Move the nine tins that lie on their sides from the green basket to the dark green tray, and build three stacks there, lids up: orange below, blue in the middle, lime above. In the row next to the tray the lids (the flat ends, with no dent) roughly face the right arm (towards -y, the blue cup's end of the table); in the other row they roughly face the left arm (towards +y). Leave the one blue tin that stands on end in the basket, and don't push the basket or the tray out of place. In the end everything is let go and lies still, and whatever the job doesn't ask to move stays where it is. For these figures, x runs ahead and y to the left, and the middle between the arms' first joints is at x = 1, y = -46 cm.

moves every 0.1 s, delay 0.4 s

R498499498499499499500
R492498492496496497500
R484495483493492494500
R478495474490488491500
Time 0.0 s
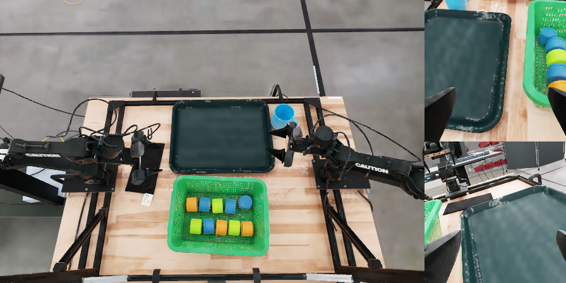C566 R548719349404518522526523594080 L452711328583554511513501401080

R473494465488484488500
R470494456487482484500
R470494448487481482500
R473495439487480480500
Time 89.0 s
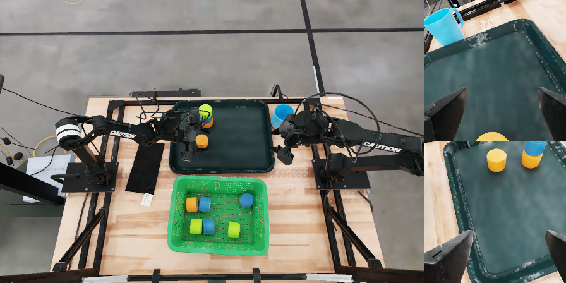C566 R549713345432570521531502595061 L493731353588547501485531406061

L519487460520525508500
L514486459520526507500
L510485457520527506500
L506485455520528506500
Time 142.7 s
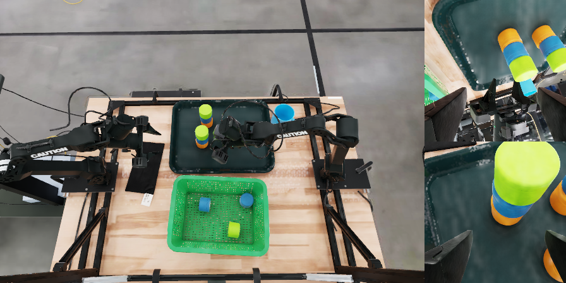C566 R498735355440575527537496593061 L449713345568569523501468595061

R503468424506494502500
R506476442505495502500
R505485466503497502500
R503495487
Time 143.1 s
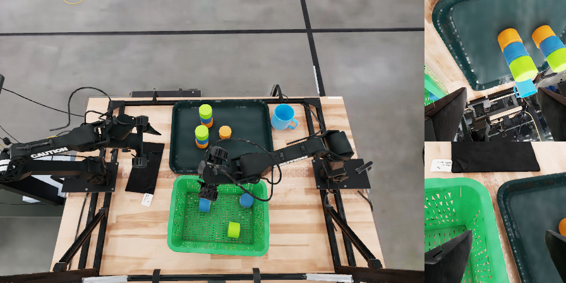C566 R485719313438573528525485596061 L449713345568569523501468595061

hold
hold
hold
hold
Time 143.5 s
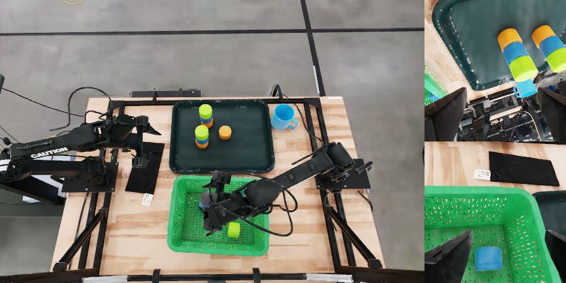C566 R487710293434570528519480596061 L449713345568569523501468595061

R498510499500500496500
R495531496502501489500
R493554494505501482500
R497568494506501478500
R501565495506501478500
R503545498504501485500
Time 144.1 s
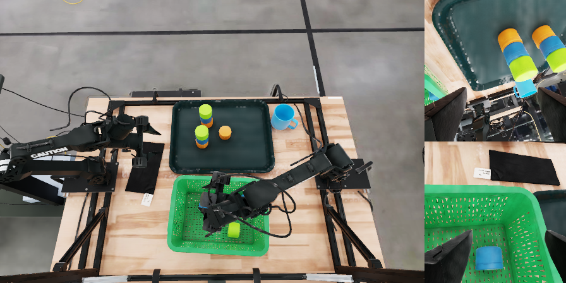C566 R487711293435570528519479596061 L449713345568569523501468595061

R501518499501501494500
R500503499
R499498499
hold
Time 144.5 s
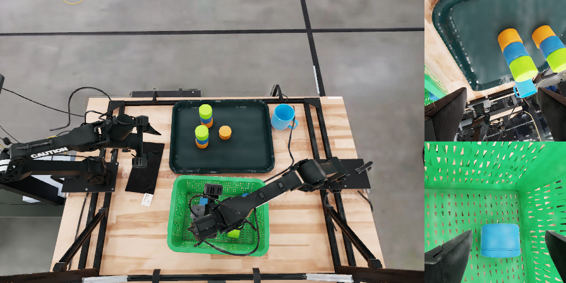C566 R487737291460584536513466593061 L449713345568569523501468595061

hold
hold
hold
hold
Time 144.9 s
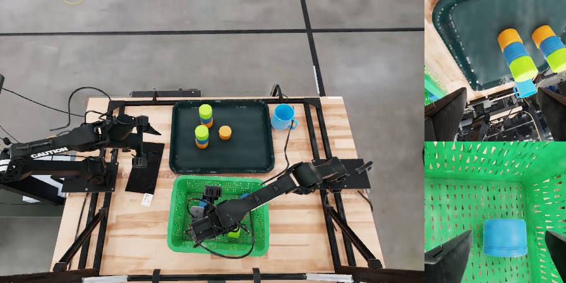C566 R487740291462585537513465593061 L449713345568569523501468595061

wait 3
R501506503
R502512504
R502514505
R502513506
R502513505
R501509504
R500508504
R501512505
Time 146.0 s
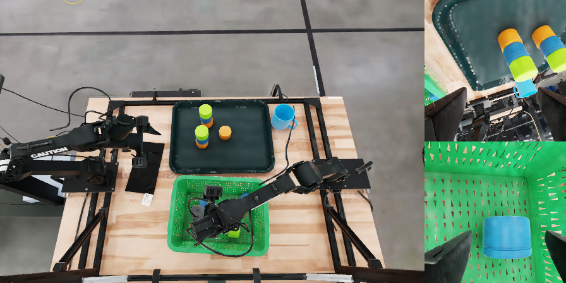C566 R487744292463585537513466593061 L449713345568569523501468595061

R501511505
R501508504
R500506503
R500505502
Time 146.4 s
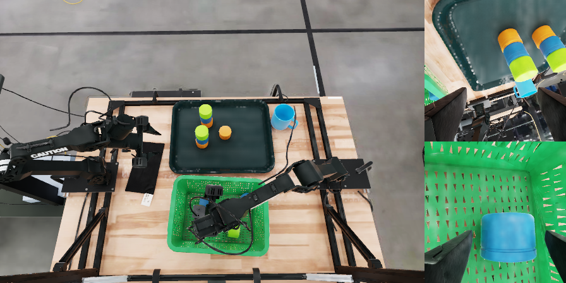C566 R488748293462585537513466593061 L449713345568569523501468595061

R500504502
R500502502500500500477
R500501500500499500476
R500501500500500500485
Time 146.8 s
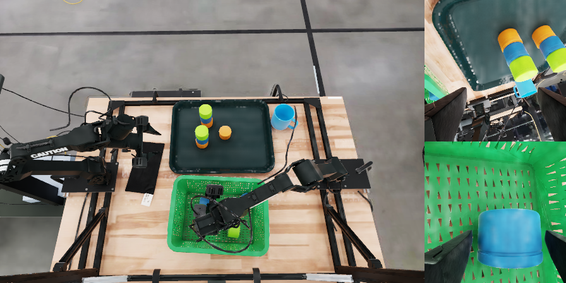C566 R489752295462585537513466593061 L449713345568569523501468595061

R500500501500500500487
R500499499500500500487
R501500500501500500487
R500494498
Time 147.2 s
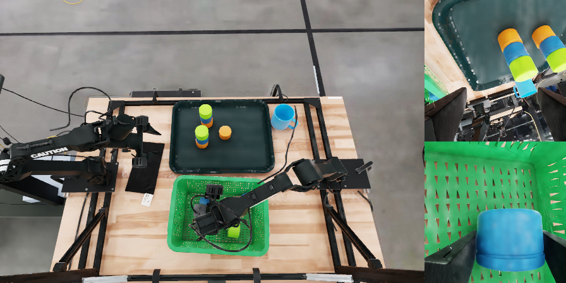C566 R488753295462585536513466593051 L449713345568569523501468595061

R499489497
R498486496
R498485495
R499485495
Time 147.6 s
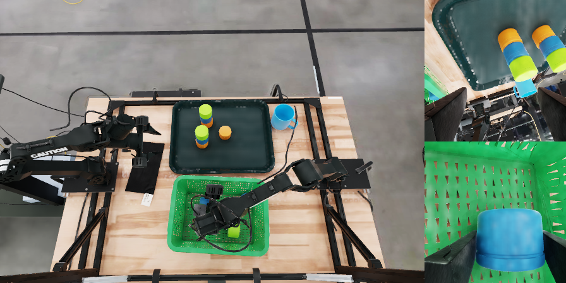C566 R489753295462585537512466593051 L449713345568569523501468595061

R500486495
R499486494
R499486494
R499485495
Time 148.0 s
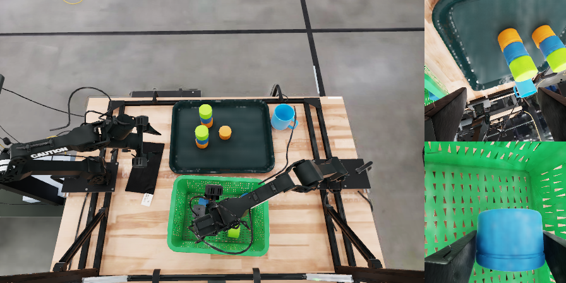C566 R488747294462585537513465593051 L449713345568569523501468595061

R500487495
R499487496496507502490
R500487496492514504490
R500491497494510504490
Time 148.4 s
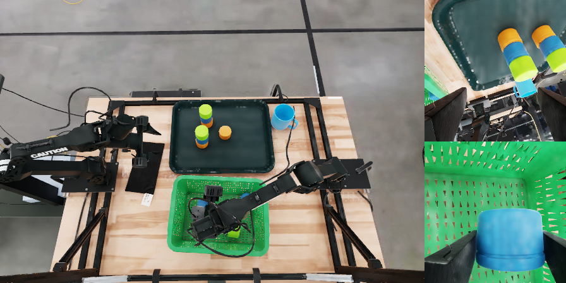C566 R488742291462585537513465593051 L449713345568569523501468595061

R501491498494510504490
R502489498492513504490
R501491497493511504490
R502492497493511504490
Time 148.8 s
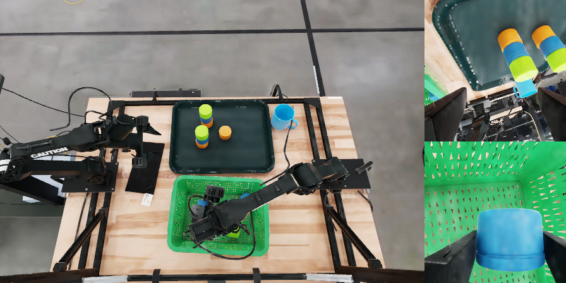C566 R487737290463586536524472593051 L449713345568569523501468595061

R503490498492513504490
R503491498494510503490
R503491499494511504490
R505489499492514505490
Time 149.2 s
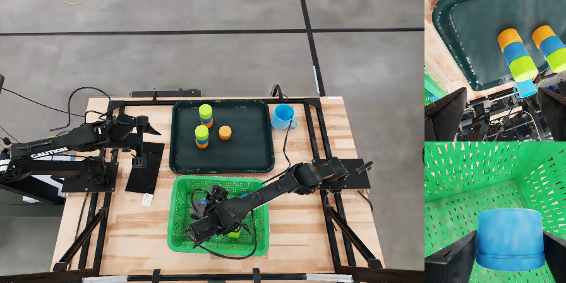C566 R488733289464587534538480590051 L449713345568569523501468595061

R504492500494511504490
R504491499494510504490
R506490500492513504490
R504492500494510503490
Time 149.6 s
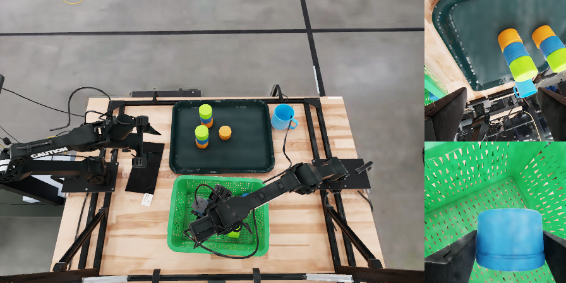C566 R489730288465588532554491584051 L449713345568569523501468595061

R505491500494511504490
R507490500492514505490
R505492500494511503490
R506492501494510503490
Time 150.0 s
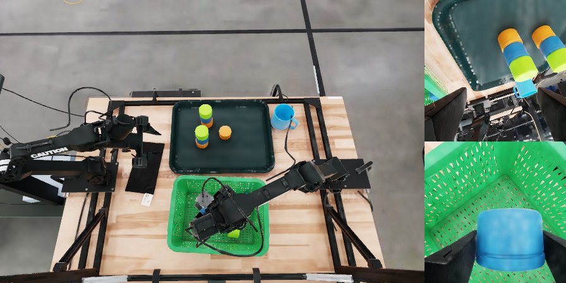C566 R491726288465588530567501575051 L449713345568569523501468595061

R508490500492513505490
R506494499494510504490
R505493501494511504490
R508491501492513504490
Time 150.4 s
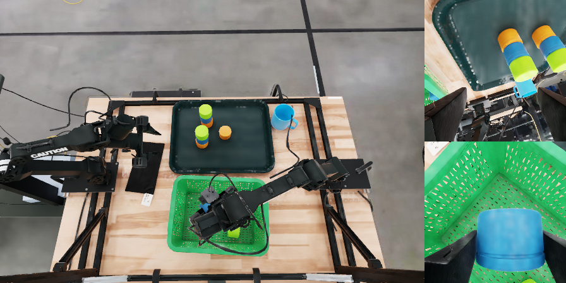C566 R493722288465589528578511562051 L449713345568569523501468595061

R506493501493511503490
R506493502493511504490
R508492502492513505490
R507493500494510503490
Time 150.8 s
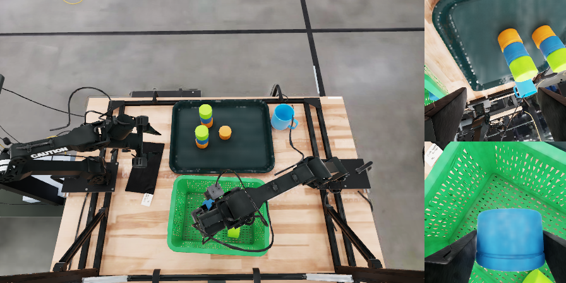C566 R495719289464590526586521547051 L449713345568569523501468595061

R506493501494511503490
R508491502492514505490
R507494502494510504490
R503497500498503501490
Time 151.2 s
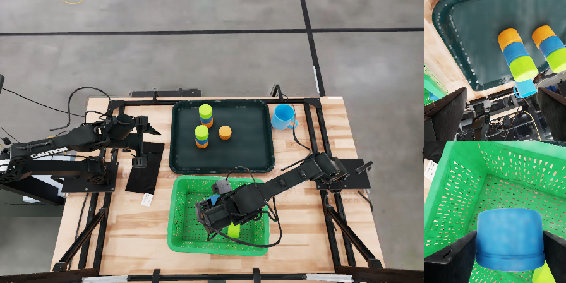C566 R498716289463590524591530528051 L449713345568569523501468595061

hold
hold
hold
hold
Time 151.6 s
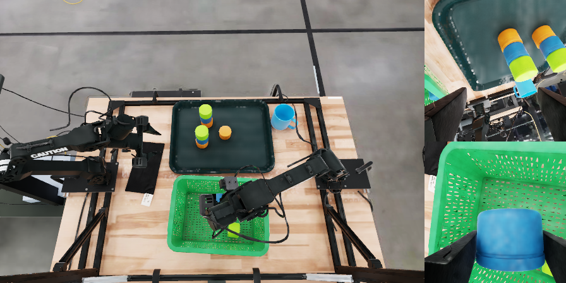C566 R501713290462590522592536513051 L449713345568569523501468595061

R498501505499503501490
R496505515495509501490
R492508531490517503490
R490511546486525504490
R490513559482532506490
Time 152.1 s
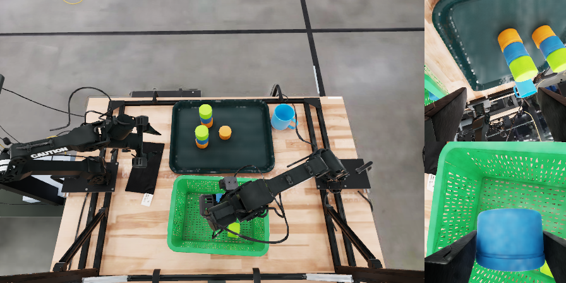C566 R501713290463590522593535513051 L449713345568569523501468595061

R494515569479538507490
R499516576477542509490
R505516580476544510490
R513517580476544511490
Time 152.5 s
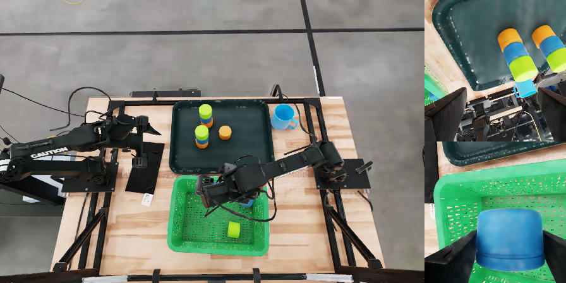C566 R498717304464591519590539483051 L449713345568569523501468595061

R520515578477543512490
R526514573478542512490
R529513564480538512490
R529511554482533511490
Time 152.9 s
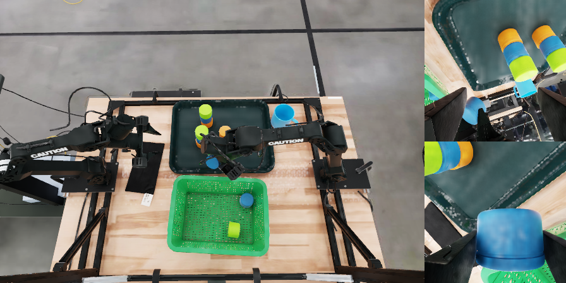C566 R498723335462592512557534425051 L449713345568569523501468595061

R527508542486527510490
R521506529489520508490
R513503517494512505490
R506501507498505502490
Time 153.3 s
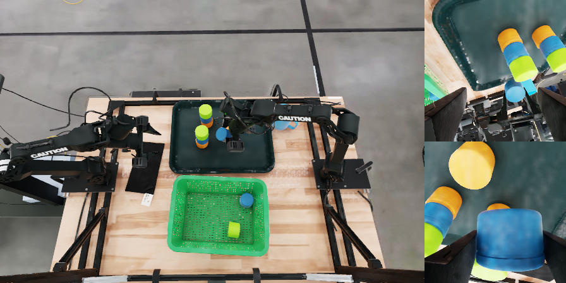C566 R509729363454588511501513401051 L449713345568569523501468595061

hold
hold
hold
hold
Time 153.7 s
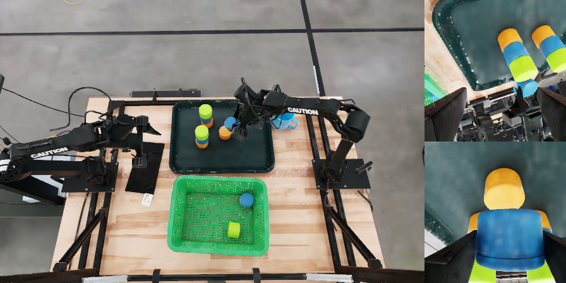C566 R516731373449585512475499403051 L449713345568569523501468595061

hold
R494501502502500508490
R489504503504500516490
R487508504505500520490
R488509503505500520490
R491510503505500520490
R493511502505500520490
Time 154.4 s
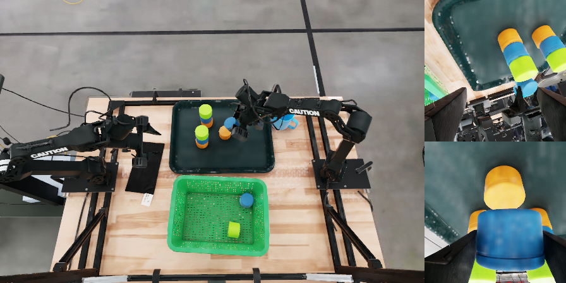C566 R515732373444581514475499403051 L449713345568569523501468595061

R496513501504500517490
R497514501503500514490
R499513500501500507490
R500510500
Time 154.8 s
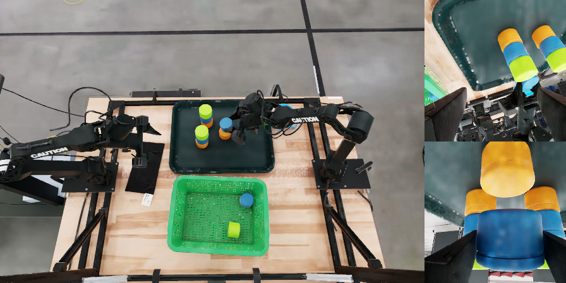C566 R510735374423561519475499403051 L449713345568569523501468595061

R500507500
R500506501
R500503500500500500514
R500502500500500500512
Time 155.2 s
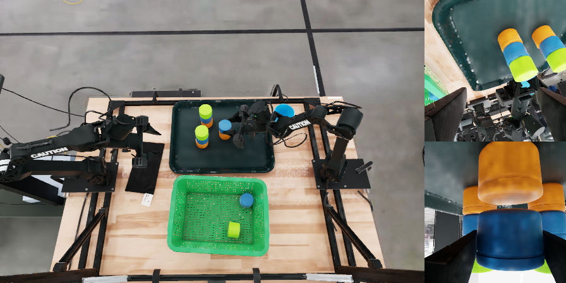C566 R509740375414547521475498403051 L449713345568569523501468595061

R500502500500500500509
hold
hold
hold
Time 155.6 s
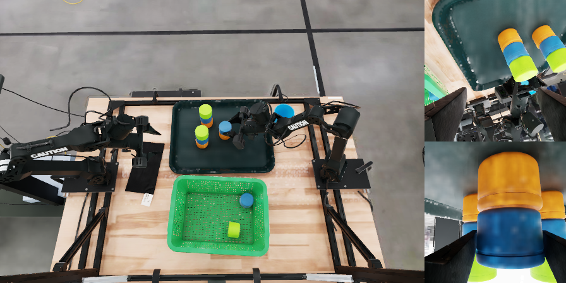C566 R509742375415548521475498403057 L449713345568569523501468595061

R500494499500500498500
R501488499500500497500
R500491500
R501491500498500492500
R503489500496500484500
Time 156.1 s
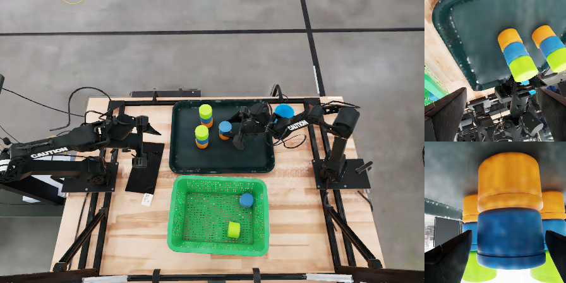C566 R509742375415548521475498403061 L449713345568569523501468595061

R502491499497499488500
R503491499497500488500
R504488499497500485500
R504490499497500489500
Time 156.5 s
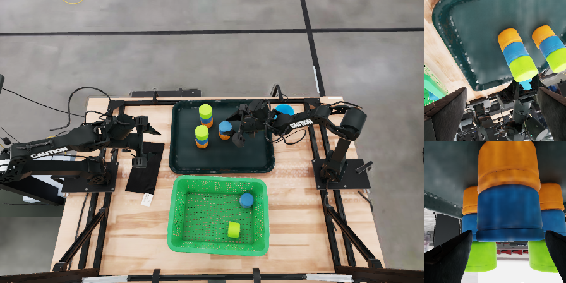C566 R510738374419555519475497403061 L449713345568569523501468595061

R507494500497500488500
R507490499496500485500
R506492499497500488500
R503500499499500495500
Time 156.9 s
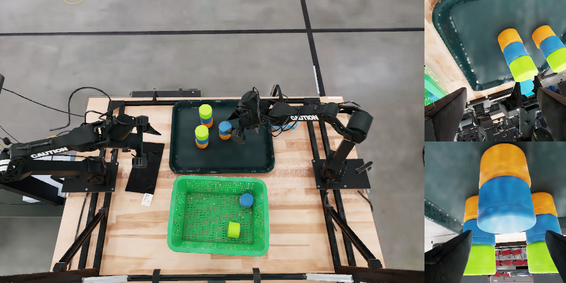C566 R511735374430570516475497403061 L449713345568569523501468595061

hold
hold
hold
hold
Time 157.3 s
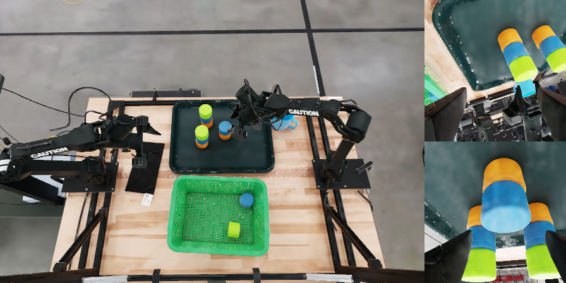C566 R514731373443581513475498403061 L449713345568569523501468595061

R499500499501499500500
R498499497502497499500
R496499492502494498500
R493497488504490498500
R491498484505486497500
R489497480506483496500
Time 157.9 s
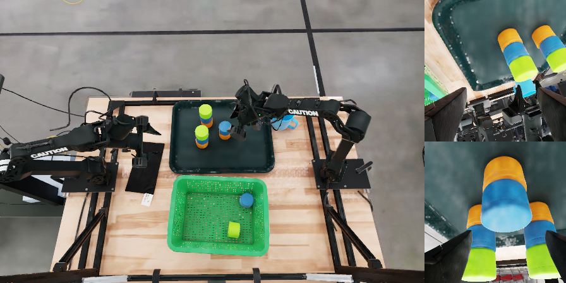C566 R513732373443581513476499403061 L449713345568569523501468595061

R488495476507480496500
R488496473508477496500
R488496469509475496500
R487495466510473496500
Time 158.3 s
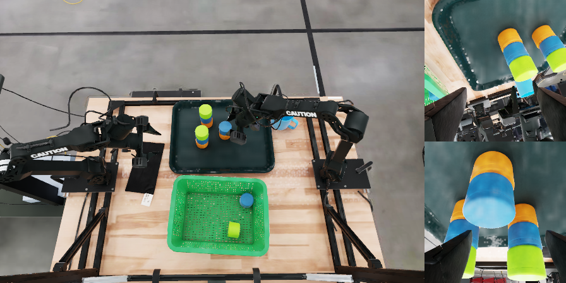C566 R511731368444583509491505401061 L449713345568569523501468595061

R489494464510471496500
R490494461510469496500
R491494459510468497500
R493494457510466497500
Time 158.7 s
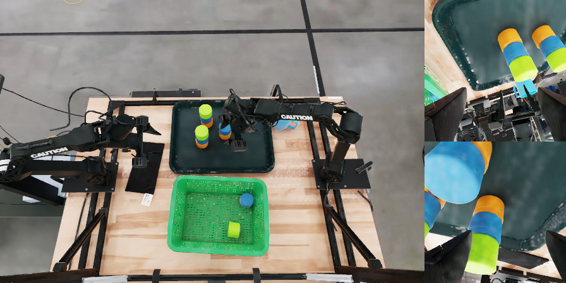C566 R506729357448585500524515404061 L449713345568569523501468595061

R495493456511465498500
R497492455511465499500
R499492454510464499500
R502493454509464499500
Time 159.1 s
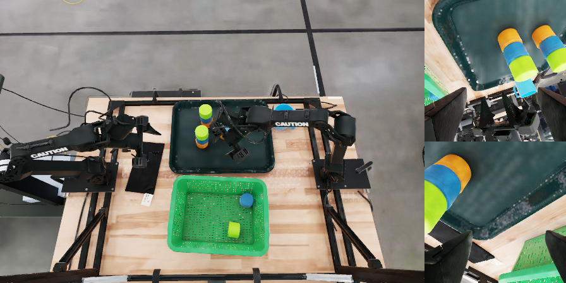C566 R502727342454588490563524426061 L449713345568569523501468595061

R505493455508464500500
R506492456508463501500
R507492457508464501500
R510492459507465501500
